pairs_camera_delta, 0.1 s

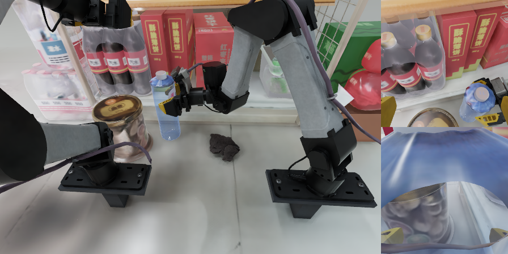R -85 -95 660, -97 4 23, 16 -63 76, 77. L -198 -256 465, 27 -19 94, 96 16 -24, 94. Camera 410, -4 -75 -67

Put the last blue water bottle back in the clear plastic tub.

R: position x=+10 y=-30 z=-33 rotation rx=-1.0 ry=+1.8 rz=+0.9 grip=-40 | L: position x=+0 y=+0 z=+0 rotation rx=+0.0 ry=+0.1 rz=+0.0 grip=-1
